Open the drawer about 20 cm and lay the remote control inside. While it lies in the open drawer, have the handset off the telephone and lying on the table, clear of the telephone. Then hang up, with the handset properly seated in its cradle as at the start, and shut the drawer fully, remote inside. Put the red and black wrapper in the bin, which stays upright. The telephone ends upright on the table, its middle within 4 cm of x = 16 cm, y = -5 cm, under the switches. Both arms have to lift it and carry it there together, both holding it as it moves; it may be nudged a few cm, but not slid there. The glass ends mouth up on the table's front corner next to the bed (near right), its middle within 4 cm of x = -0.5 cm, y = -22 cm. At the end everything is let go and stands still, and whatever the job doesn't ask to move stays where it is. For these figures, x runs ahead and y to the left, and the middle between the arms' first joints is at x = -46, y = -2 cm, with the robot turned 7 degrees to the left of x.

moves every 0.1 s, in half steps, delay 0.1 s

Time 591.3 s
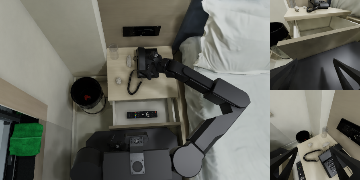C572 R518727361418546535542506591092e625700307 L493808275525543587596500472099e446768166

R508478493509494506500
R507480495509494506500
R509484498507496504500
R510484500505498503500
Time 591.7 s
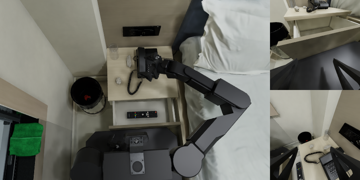C572 R517725359415542531535502593092e626701306 L493808275525543587596500472099e446768166

R509482498505496505500
R510486502505500505500
R509490506
R509494504
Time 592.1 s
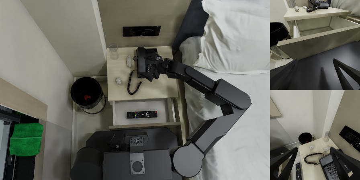C572 R517724358413540530533501594092e626701305 L493808275525543587596500472099e446768166

R508492502
R508492502
R508492502
R506494501
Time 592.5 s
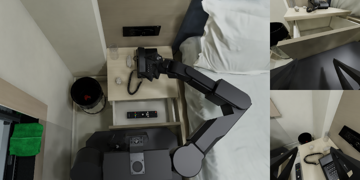C572 R518723358413539531534501594092e626701305 L493808275525543587596500472099e446768167

R502496500
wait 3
L499500504
L500500510
L500500520
L498500528
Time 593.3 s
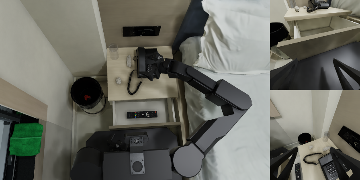C572 R518723359413539531534500594092e627701304 L492808276525543587596500472099e446769167

L499498531
L499498531
L501498535
L500498539
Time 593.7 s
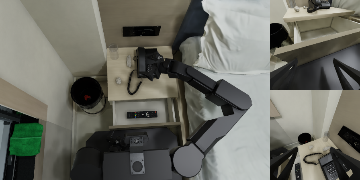C572 R519723359413539531534500594092e627701304 L492808281525543587596501471099e446774172

L498496555
L497496569
L498496582
L498496584
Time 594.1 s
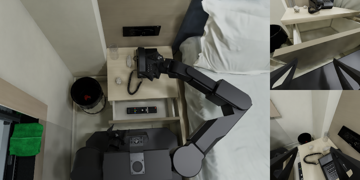C572 R519723359413539531534500594092e627701304 L491808291526544586596501471099e446781180

L499496559
L500498557
L500498564
L501498560
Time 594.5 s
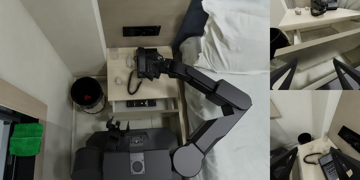C572 R519723359413539531534500594092e627701304 L490808303525543586596501471099e447789190

L501498562
L503498562
L502498564
L503500560
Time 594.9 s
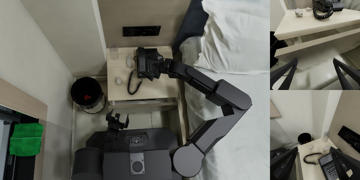C572 R519723359413539531534500594092e627701304 L489808315525543587596501471099e447794201

L504498540
L505500532
L505500526
L505498524
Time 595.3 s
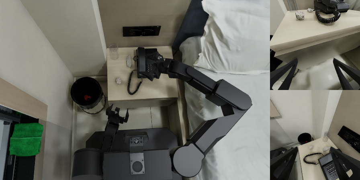C572 R519723359413539531534500594092e627701304 L488808323525543587596501472099e448797209

L506498520
L506500520
L506498518e500506520
L505498522e499506524
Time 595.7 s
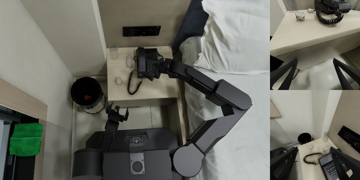C572 R519723359413539531534500594092e627701304 L488808325525543587596501472099e448798212

L506500520
L500500500500500500500
L500500500
L502500490
L502498492
L504498499500502500500
L507498506
L508498483
L510498463
L509486449
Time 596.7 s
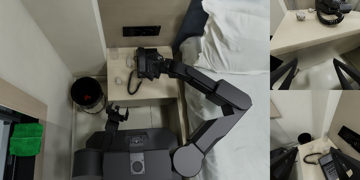C572 R519723359413539531534500594092e627701304 L488808325525543587596500473099e448798211

L509474441
L506436462
L505408479
L500380498508502500500
